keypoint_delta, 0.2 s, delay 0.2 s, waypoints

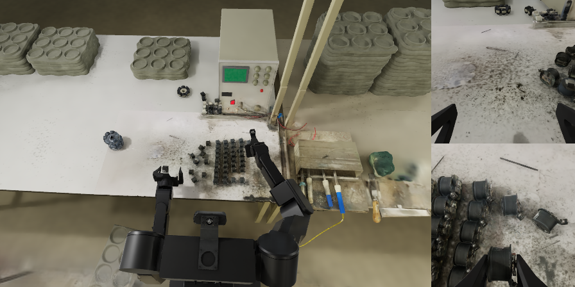R 177 1193 683, -11 83 54, 98 0 20, 27. L -248 1175 557, 3 32 95, 100 2 -4, 99. Camera 1268, -1 86 52, 100 1 0

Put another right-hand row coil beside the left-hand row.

R504496498516497508487497501
